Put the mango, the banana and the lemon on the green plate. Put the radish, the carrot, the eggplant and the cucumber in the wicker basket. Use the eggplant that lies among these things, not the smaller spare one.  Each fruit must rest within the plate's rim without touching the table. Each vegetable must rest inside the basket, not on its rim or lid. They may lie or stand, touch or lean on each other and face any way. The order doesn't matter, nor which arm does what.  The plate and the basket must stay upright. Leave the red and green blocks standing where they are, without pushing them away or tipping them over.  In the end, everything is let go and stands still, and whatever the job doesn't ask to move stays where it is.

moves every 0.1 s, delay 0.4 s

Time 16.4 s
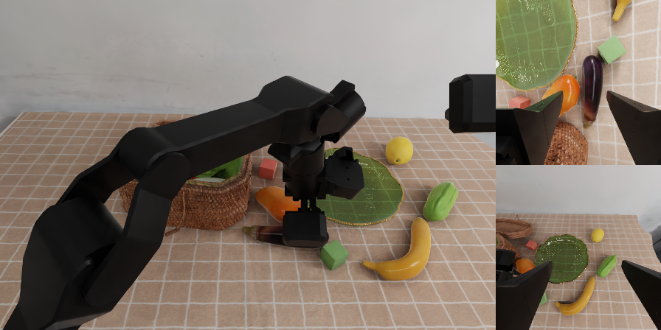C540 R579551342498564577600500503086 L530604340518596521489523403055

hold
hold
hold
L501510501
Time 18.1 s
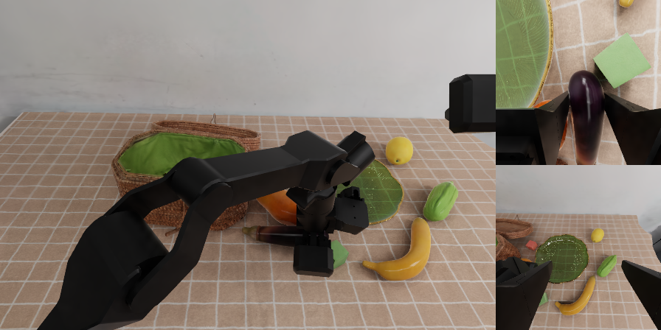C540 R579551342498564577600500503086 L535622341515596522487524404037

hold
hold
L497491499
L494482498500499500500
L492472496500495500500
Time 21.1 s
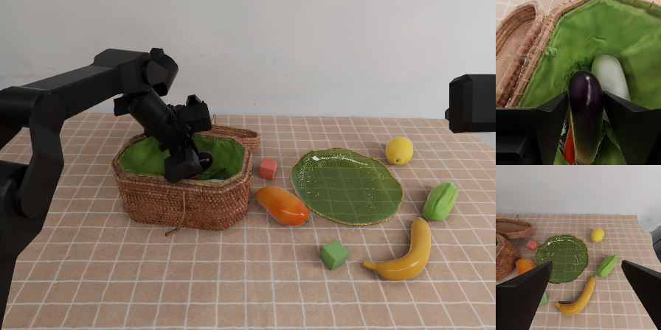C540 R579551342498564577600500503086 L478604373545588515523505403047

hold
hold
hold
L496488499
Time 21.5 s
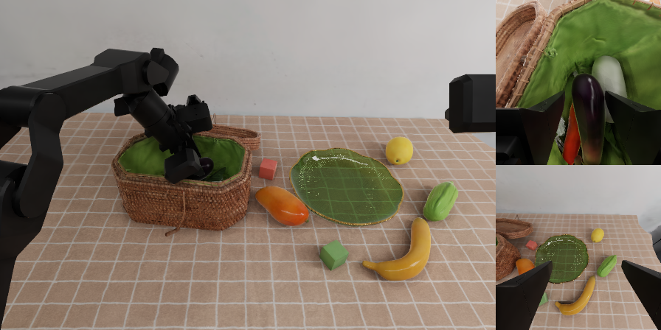C540 R579551342498564577600500503086 L479604373545588515524505403050

L493477497500498499500
L484462492501491498500
L479453488501486497500
R501510498496503501500 L474452483502480496500
R501520497492506503500 L471455481503477495500
R502535494486511506500 L468461479504475494500
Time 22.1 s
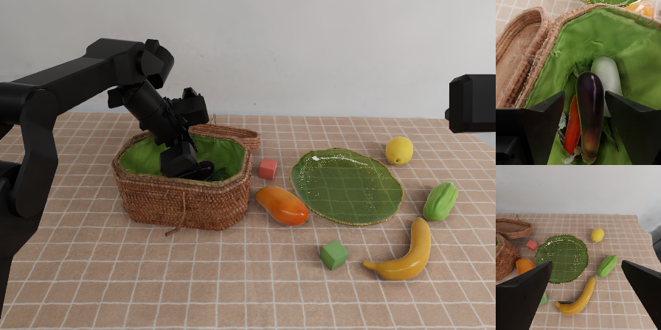C540 R579551342498564577600500503086 L476598372545588516526505404050

R503545492481515507500 L467463478505474494500
R504551490479517507500 L466468477506473493500
R503552490480517507500 L465470477507472493500
R503552491480518507479 L465472476508472493500
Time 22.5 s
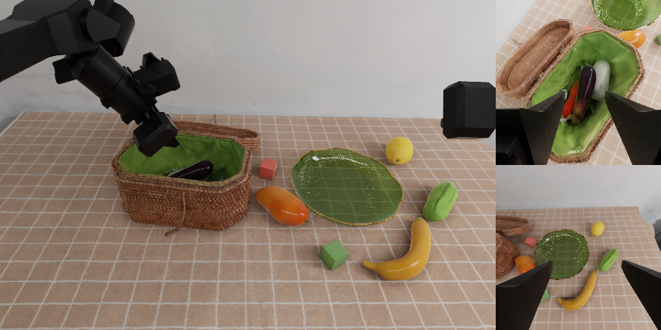C540 R579557341499569572600503498086 L466580366543585532552505415050

R502552491480518507479 L465473476508472493500
R502552491480517506482 L465474475508471494500
R501552491481517506500 L465473475508471494500
R501549492482515505494 L467476477508473495500
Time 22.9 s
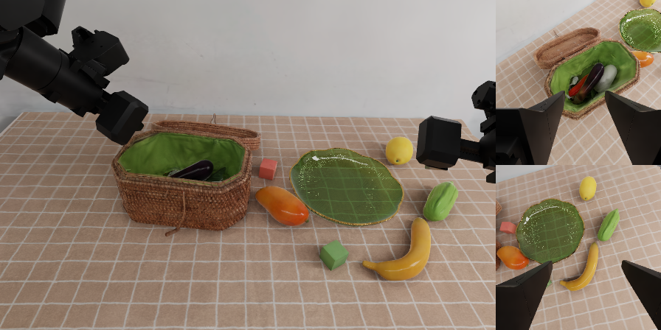C540 R581577337506587549596508474080 L453566357533578553580506441050

R501545493483514505505 L468478478507474495500
R500532495487510503500 L477484483505481496500
R500523496491507502500 L484488488504486497500
R499510498496503501500 L493496494502494499500
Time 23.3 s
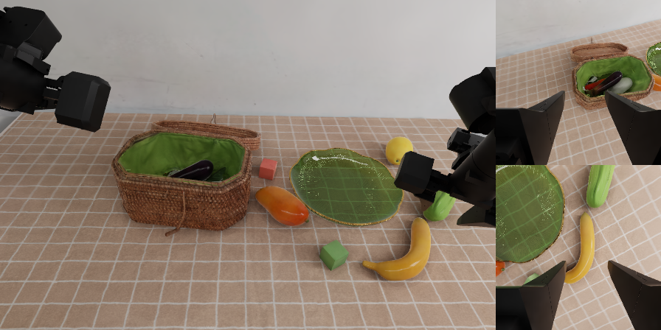C540 R582597334508597522586504450055 L439555347513569571597505478050

R500503499 L498499498
hold
hold
hold
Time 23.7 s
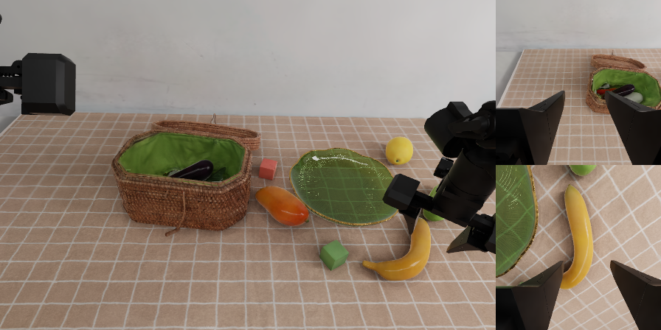C540 R582610332506600504579498438057 L430549341498563577600501502050

R500509501
R500518501
R500526501
R501527501
R501522501
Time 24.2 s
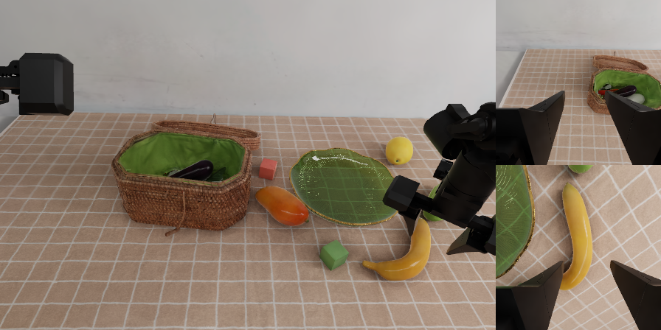C540 R582610331506600504578498438057 L430549341497563578600501503050

R501516501
R501508500500500500467
R501503500500501500467
R500500500500500500482
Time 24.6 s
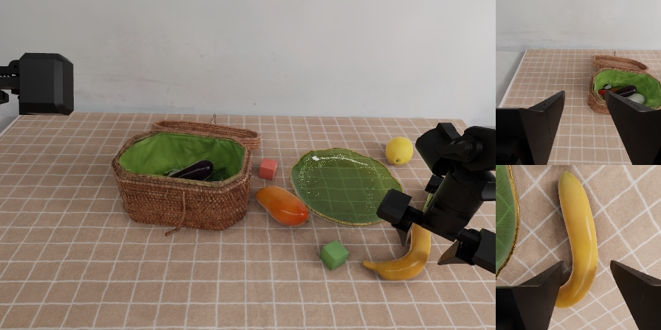C540 R582620332506600504578498438057 L430549341497563578600501503050

R500500500500500500495
R500500500500500500495
R500500500500500500495
R500500500500500500505
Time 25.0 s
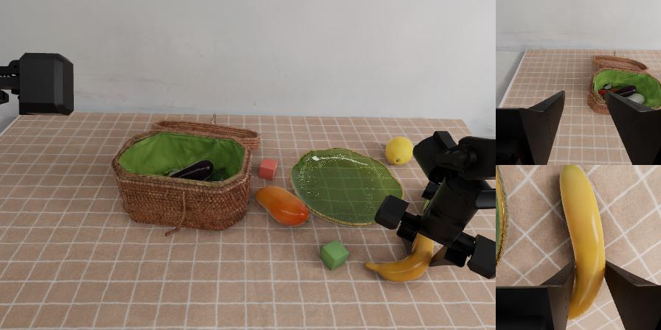C540 R582623332505600504578498438030 L430549341497563578600501503050

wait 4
R499489500
R499477500
R496460509500502499500
R492450517499504499500
R485454530498506499500
R482464539496508498500
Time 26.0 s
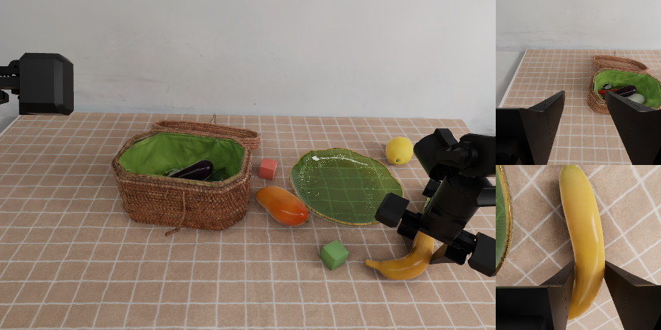C540 R582620332505600504578498438030 L430549341497563578600501503050

R478485545496508498500
R476500545497507498500
R478519539498506499500
R481529532498504499500
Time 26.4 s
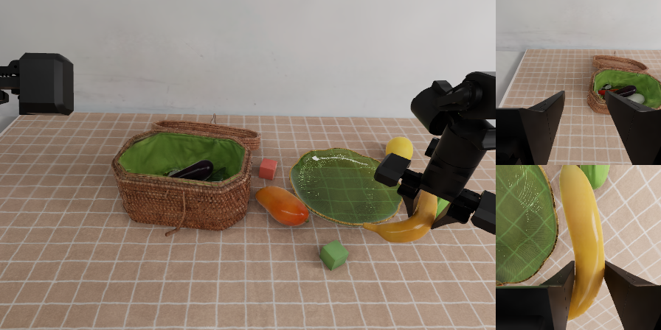C540 R578603341507600501575496433030 L430549341497563578600501503050

R489532520498503499500
R494529511
R499522504
R500517501
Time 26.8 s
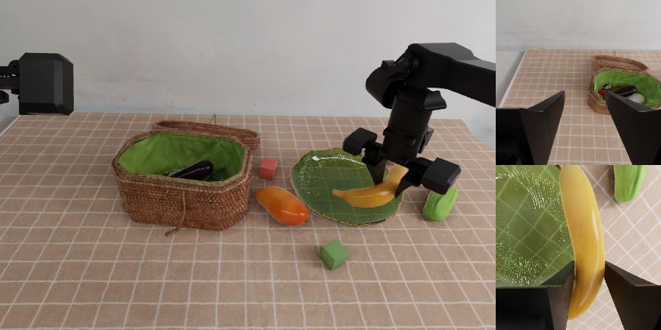C540 R569605358509600496568491427030 L430549341497563578600501503050

R501510501500500499517
R501505500500500499517
R501501500500500500510
hold
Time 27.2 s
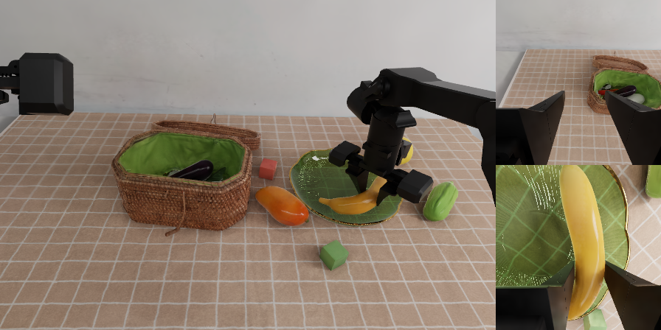C540 R566616362509599494567490426030 L430549341497563578600501503050

hold
hold
hold
R499489501500499500500
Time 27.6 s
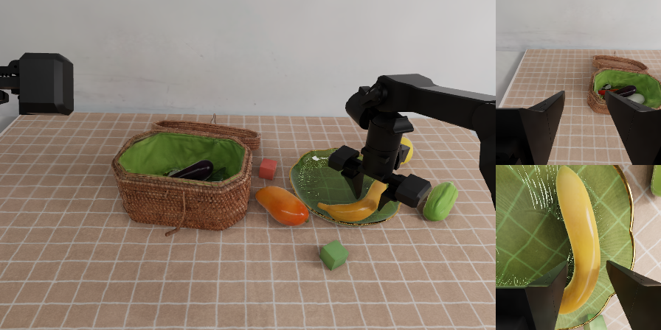C540 R566618361510599494567489426047 L430549341497563578600501503050

R497478501501497500500
R490464500503488499500
R485456497504481499500
R477460497507471499500
R474468496508465499500
R471481496511461499500
